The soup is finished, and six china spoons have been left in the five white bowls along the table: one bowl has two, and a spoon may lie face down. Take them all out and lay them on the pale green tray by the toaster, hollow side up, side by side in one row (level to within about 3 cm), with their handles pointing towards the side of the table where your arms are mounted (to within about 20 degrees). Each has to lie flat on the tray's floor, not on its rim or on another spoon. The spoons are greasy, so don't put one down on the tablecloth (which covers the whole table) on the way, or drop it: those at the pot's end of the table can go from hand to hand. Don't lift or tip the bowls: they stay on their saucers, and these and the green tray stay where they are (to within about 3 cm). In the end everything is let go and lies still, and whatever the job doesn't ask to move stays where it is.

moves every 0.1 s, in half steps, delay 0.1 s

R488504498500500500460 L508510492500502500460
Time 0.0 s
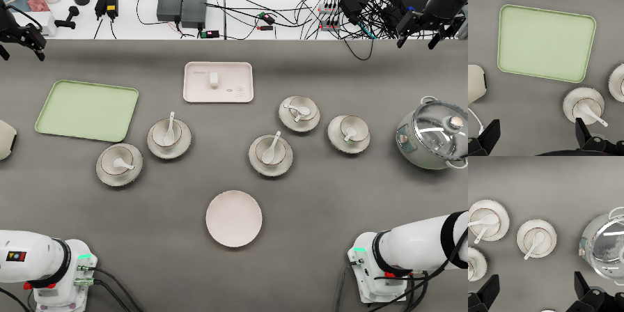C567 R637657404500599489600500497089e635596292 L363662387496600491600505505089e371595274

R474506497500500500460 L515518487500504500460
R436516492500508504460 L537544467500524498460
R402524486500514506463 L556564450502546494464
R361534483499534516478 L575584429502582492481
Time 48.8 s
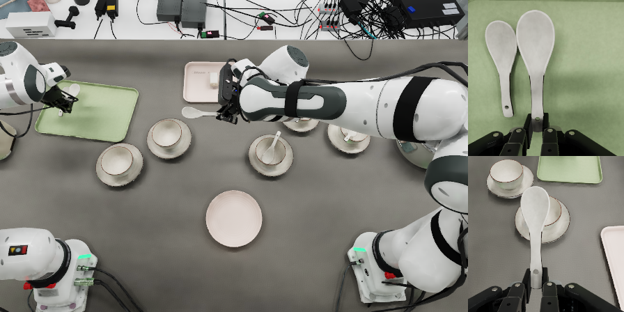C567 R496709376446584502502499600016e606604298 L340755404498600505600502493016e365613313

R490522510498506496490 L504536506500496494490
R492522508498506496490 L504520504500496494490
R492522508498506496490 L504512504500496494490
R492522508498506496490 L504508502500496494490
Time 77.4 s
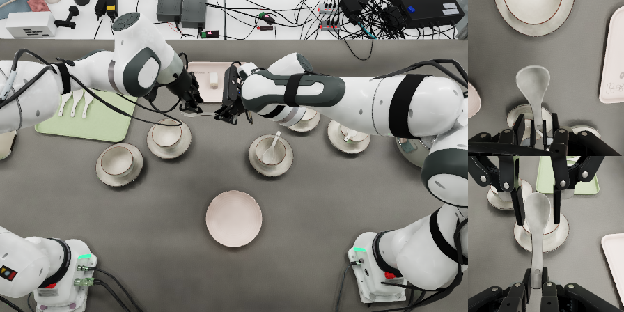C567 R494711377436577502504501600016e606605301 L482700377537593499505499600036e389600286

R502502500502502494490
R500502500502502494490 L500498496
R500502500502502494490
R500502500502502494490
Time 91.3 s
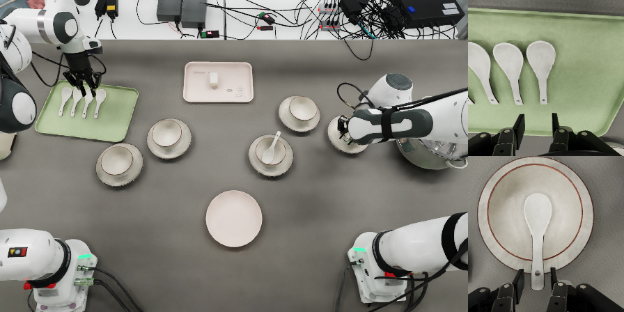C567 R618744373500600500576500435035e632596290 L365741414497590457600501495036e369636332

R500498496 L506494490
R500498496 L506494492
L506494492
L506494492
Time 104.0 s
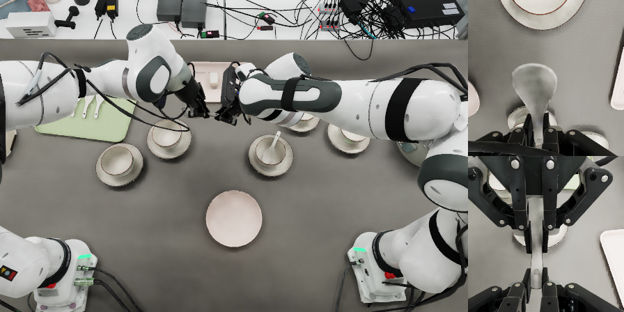C567 R494712377439579503505500600016e604605299 L486709376538592494504505600017e393603292

R498500500500500502520 L496500498
R498500500500500502512
hold
L498496502
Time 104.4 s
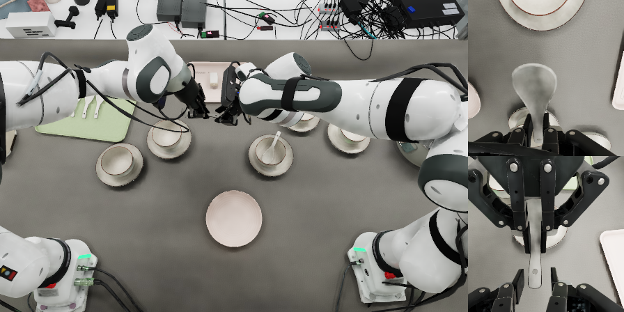C567 R494712377439579503505500600036e604605299 L486710375538592494505504600017e393603292

L498496502
L498496502
L498496502
L498496502
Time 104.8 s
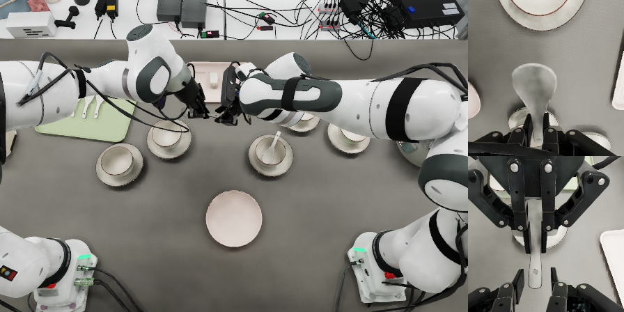C567 R494712377439579503505500600036e604605299 L486710375538592494505504600017e393603292

L500496500
R506492500 L486496501
R512482500 L474496501
R538456499 L434498505
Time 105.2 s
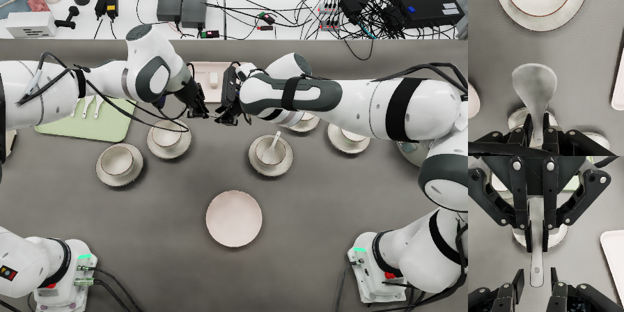C567 R494712377439579503505500600036e605605299 L485709376538592494505505600017e392603292

R562432498 L398502504
R602416502500500494500 L357512512502516504490
R634410507498498488500 L335520518504530506490
R661428516499498480500 L329532529506552508490
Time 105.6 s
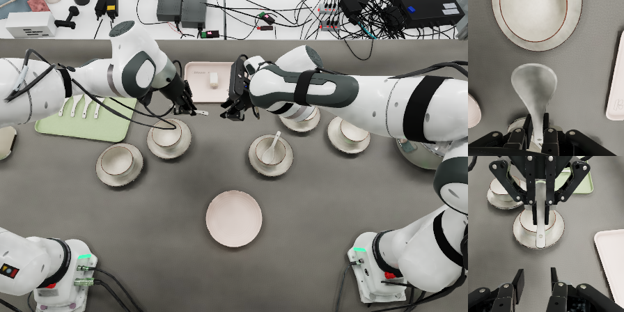C567 R501704378438578503505500600036e610602296 L472711379537592493508505600017e389601291

R675448523497502476500 L334542538506568510490
R679470529497504474500 L342552546506580510490
R675486533497504472500 L348560556506586510490
R673492535497504472500 L353566568502588508490
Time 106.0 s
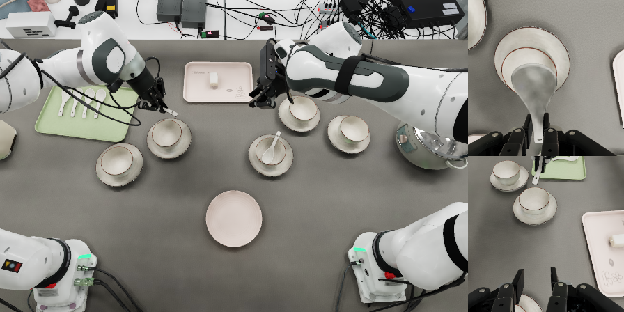C567 R525695383444583502502499600036e622597288 L445715384531594485539502592017e384601293

R669492537497506472500 L355570578500590508490
R659490536497506472500 L353574582496590506490
R649490534497506474500 L353574584494590504490
R623490527499506478500 L351572584492590502490
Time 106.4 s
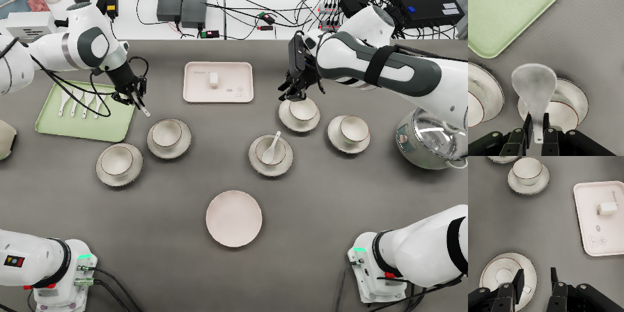C567 R549694389454589501502500600036e628595285 L422723391520594474575502566017e381607304

R605490524499506484500 L351572584490590500490
R577492517499504486500 L349572584488588498490
R560496512500502488500 L349572586484588495490
R540498508500500490500 L363590581486572495490
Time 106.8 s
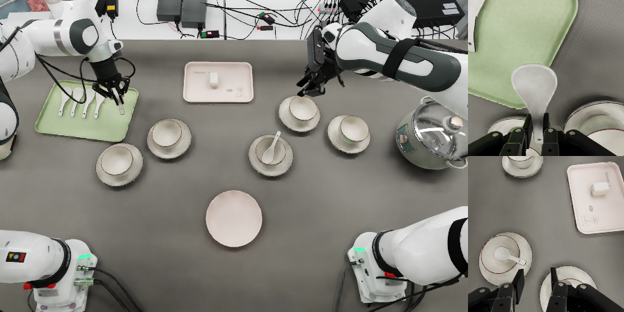C567 R563692392458591501505501600036e630595283 L399732400509592463596501527017e377618318

R526498505500500492500 L375608575486560495490
R522498505500500492500 L412620561492538500490
R520498505500500492500 L442624544494522504490
R520498505502500492500 L471604531498512506490
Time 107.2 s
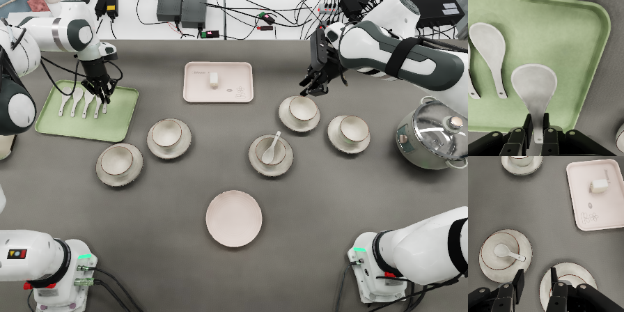C567 R564692392458591501505501600036e631594283 L382745408503590456600497501017e373632330

R520498505502500492500 L485584525500510506490
R520498505502500492500 L489558524502508506490
R520498505502500492500 L489542522504508508490
R520498505502500492500 L489528520504508508490
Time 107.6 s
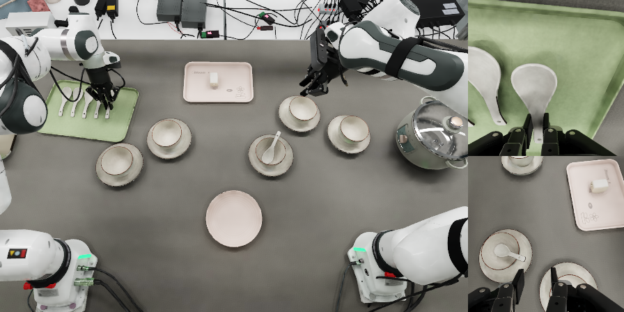C567 R564692392458591501505501600036e631594283 L380757409503589454600496499017e372641334

R518498505500500492500 L489520518504508508490
R510498502 L489518516504508508490
R504498500 L489516516504508508490
L489516516504508508490
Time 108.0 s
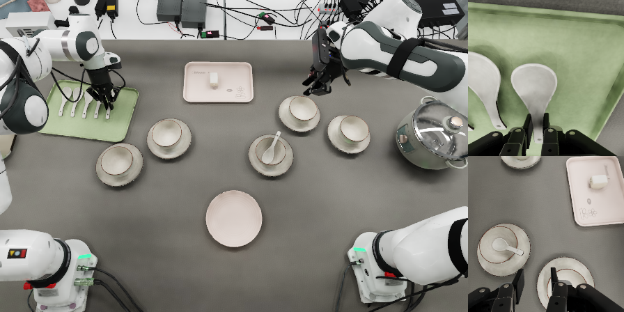C567 R567692393461592502503500600036e631594283 L380757410503589455600496499017e372642335

L489516514504506508490
R496496500 L489516514502506508490
R496496502 L489516514502506508490
R496496502 L489516514502506508490
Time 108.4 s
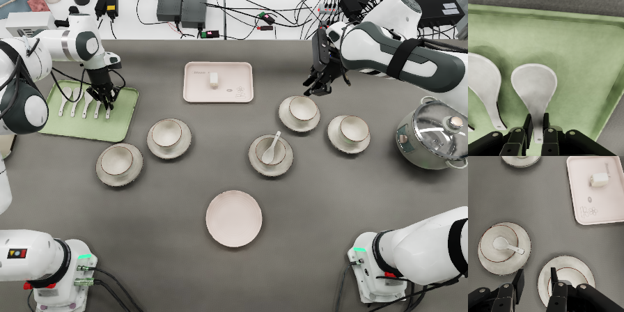C567 R567692392462592501504500600036e631594283 L380758410503589455600497499017e372642335

R496498504 L489516514502506508490
R498498504 L489516514502506508490
R498498504 L494516512502506506490
R498498504 L498514508502504504490
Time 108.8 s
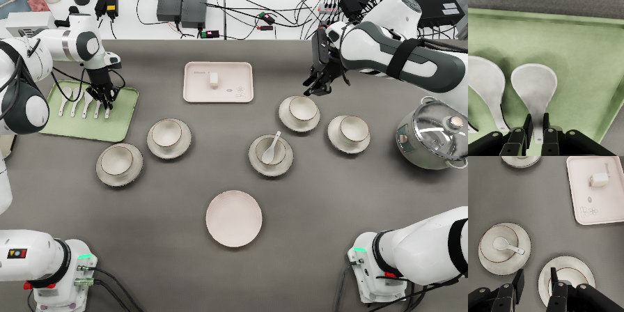C567 R567692392462592501504500600036e631594283 L379758411500589455600498497017e372642335

R496498502 L502508506
R496498502 L500504504
R496500502 L498500504
hold
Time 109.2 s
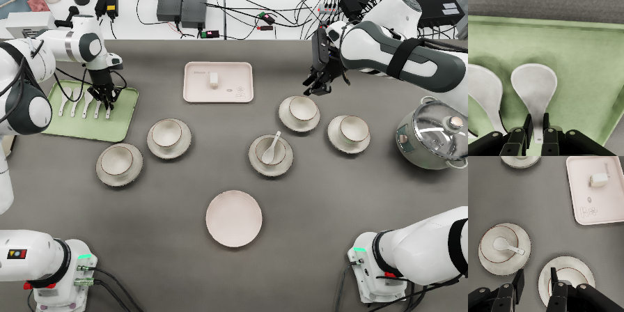C567 R567692392462592501504500600036e631594283 L379760411499589455600499496017e373644336

hold
hold
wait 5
L500502498500500500520
L500502498500500500520
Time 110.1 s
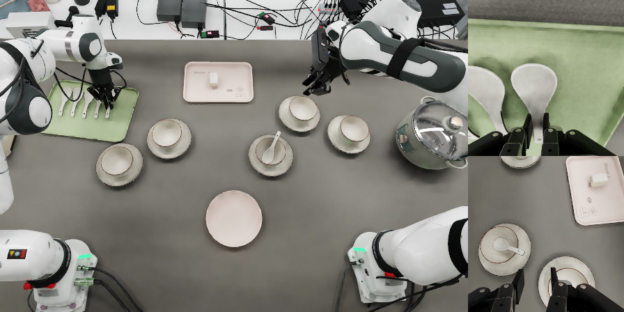C567 R567692392462592501504500600036e631594283 L379760412498590456600499496017e373644336

L500490498500500500520
L500476498500500500511
L508436496
L516396493
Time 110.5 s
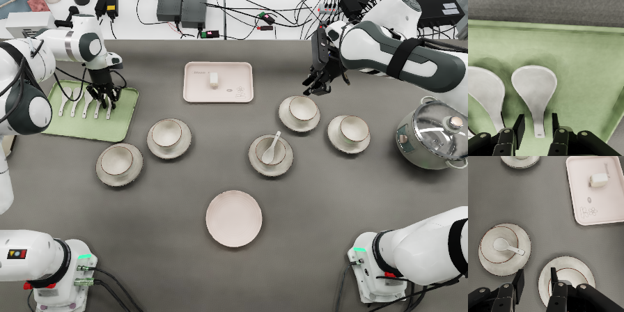C567 R567692392462592501504500600036e631594283 L379759412498590456600500496036e373643335

L557374478502514492500
L597368464505526484500
L640402447513554472500
L663436430517576463500
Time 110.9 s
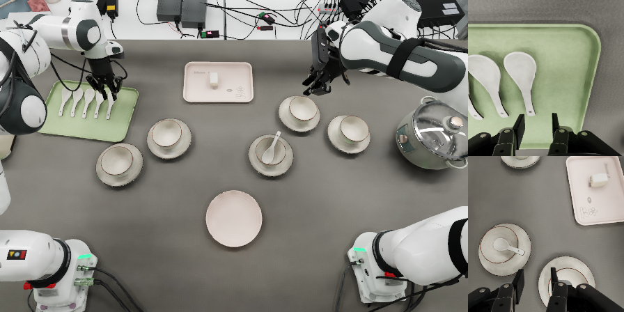C567 R567692392462592501504500600036e631594283 L387744414498592460599496488036e375636332

L669468422524594457500
L665482416526604455500
L657486416530610459500
L653484420531614463500
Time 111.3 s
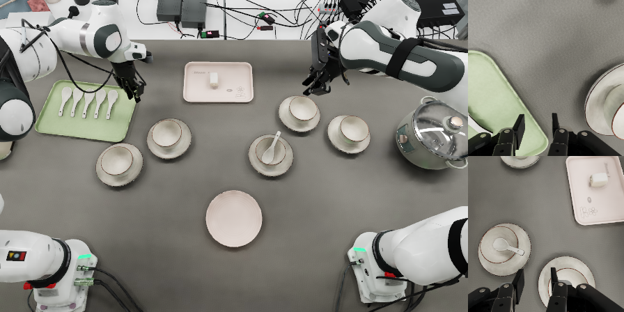C567 R567692393462592501504501600036e631594283 L415739408503596472580481443036e379624324

L649482424535616469500
L649480426537618473500
L649480428541618480500
L647480430541618484500
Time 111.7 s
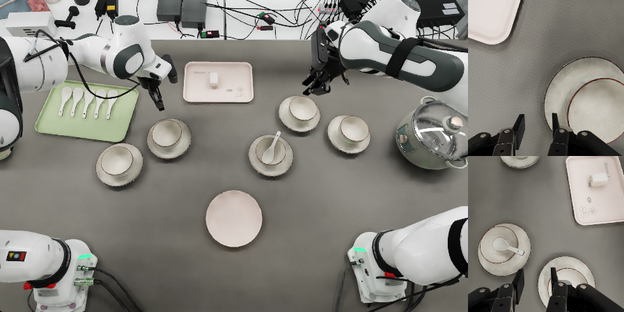C567 R567692393462592501504501600036e631595283 L441737401508599487529485406036e383617317

L647482432542618492500
L647482436544618496500
L648484440546618500500
L650484440546618504500
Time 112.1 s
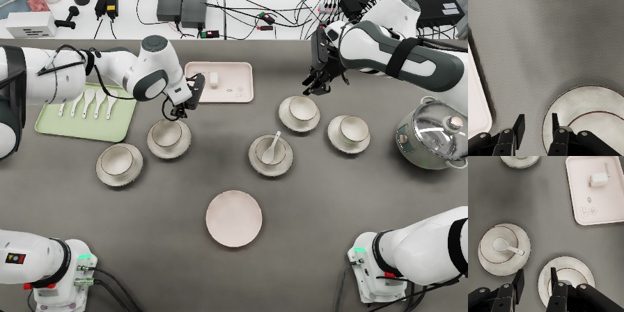C567 R567692393462592501504501600036e631595283 L467735393512599504469508405036e388614313

L650484444546616510500
L654486446547616514500
L658490450547614518500
L664494456547612522500
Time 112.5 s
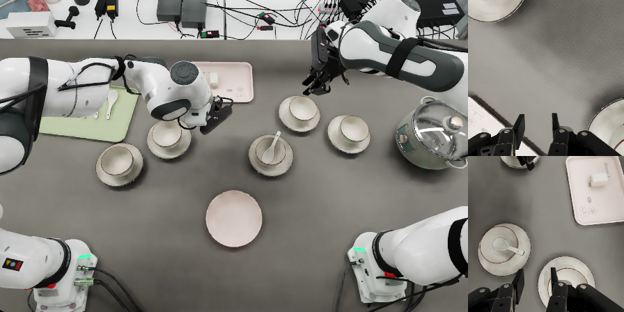C567 R567692393462592501504501600036e631595283 L491732384515596522420525445036e396615310

L668496464549610528500
L671496469551608532500
L675498471547598532500
L673498473543586534500
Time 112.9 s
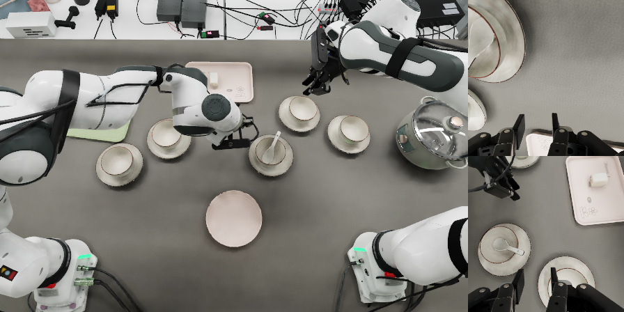C567 R567692393462592501504501600036e631595283 L516730376519591537402519505036e407620309

L665500478531562527500
L659504486523542521500
L632516499514522513500
L612528512508512506500
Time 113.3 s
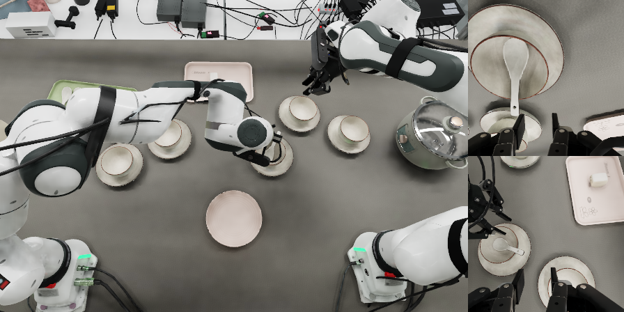C567 R567692393462592501504501600036e631595283 L540729370521587545408503538036e420629308

L573536523502504502500
L545536530
L521524529
L509510522
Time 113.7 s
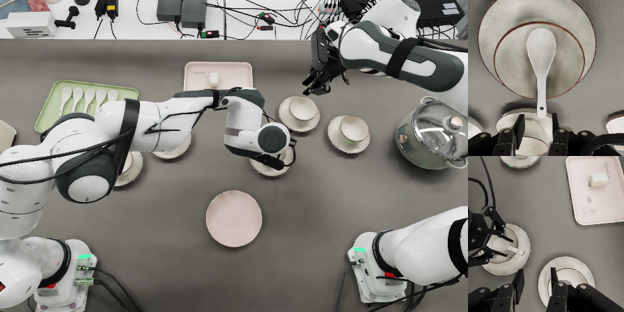C567 R567692393462592501504501600036e631595283 L551734370522586546409501541036e429640308

L506500512
L504494506
L502494502
L502496500
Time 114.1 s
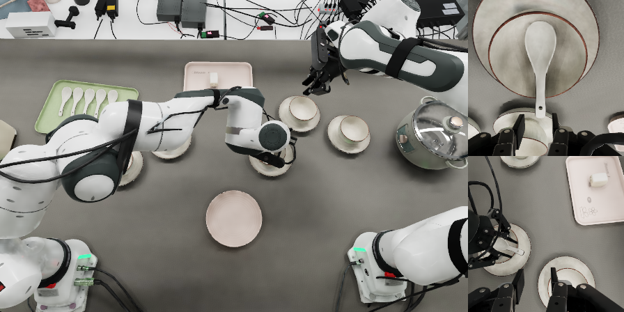C567 R567692393462592501504501600036e631595283 L552735372522586546409501541036e429642308

hold
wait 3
L502506506
L504514508
L505530514500502502500
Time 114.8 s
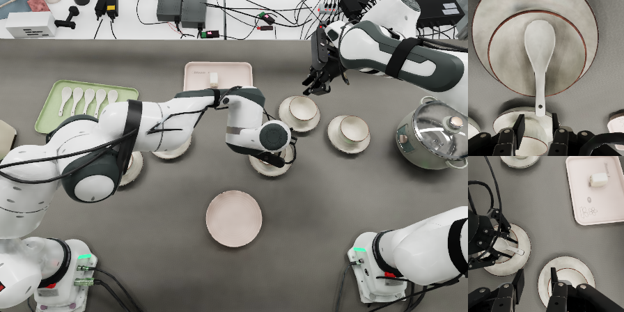C567 R567692393462592501504501600036e631595283 L552735373521586547409500541036e430642308

L509542520
L511546522
L513542523500502500500
L513532519
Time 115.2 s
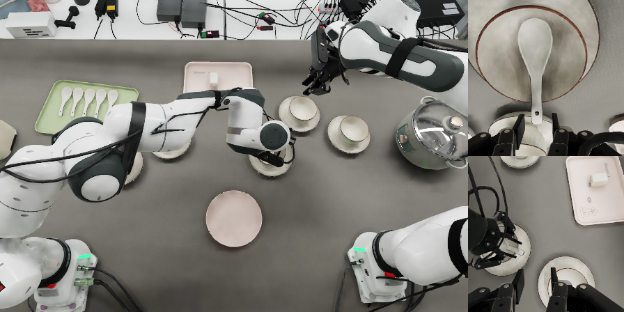C567 R567692393462592501504501600036e631595283 L552740375520586546409499542036e431646309

L513520515
L512510508
L510502506
L510500504
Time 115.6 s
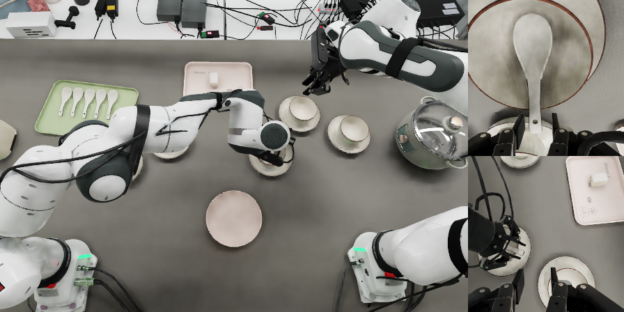C567 R567692393462592501504501600036e631595283 L553743377520587546409499542036e432650310

L508498502
L506500502
L504502502
L504502502
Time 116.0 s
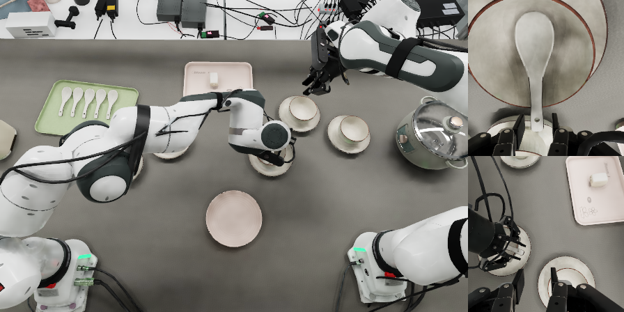C567 R567692393462592501504501600036e631595283 L553743377520586546409499542036e432650310

L504502502
L504502502
L504502502
L504502502
L504502502
L504502502
L504502500
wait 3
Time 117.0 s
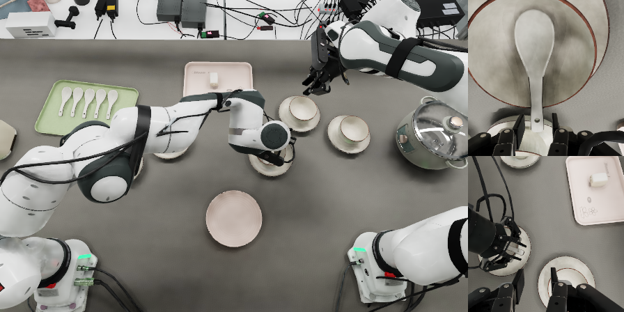C567 R567692393462592501504501600036e631595283 L554743377521586546409499543036e432651310

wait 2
L500500500500500500464
L500500500500500500464
L500500500500500500465
L500500500500500500481
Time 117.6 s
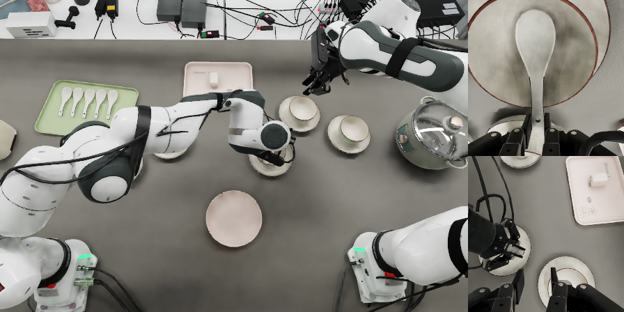C567 R567692393462592501504501600036e631595283 L554743377521586546410499543017e432651310

L500500500500500500485
L500500500500500500485
L500500500500500500485
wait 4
L500486500
L500472500
L498432500
L496396498
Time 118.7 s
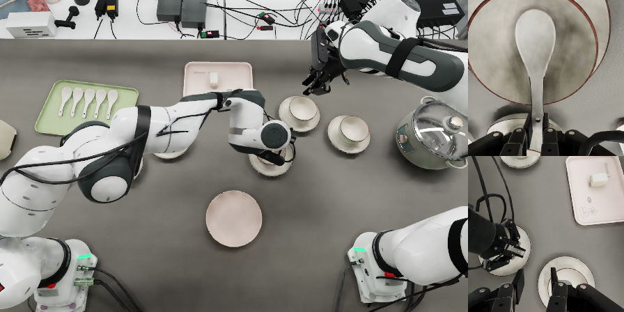C567 R567692393462592501504501600036e631594283 L554742378522586547410500543016e432650310

L462366499492488496490
L426352499486476491490
L370394503475452483490
L322444503467432477490
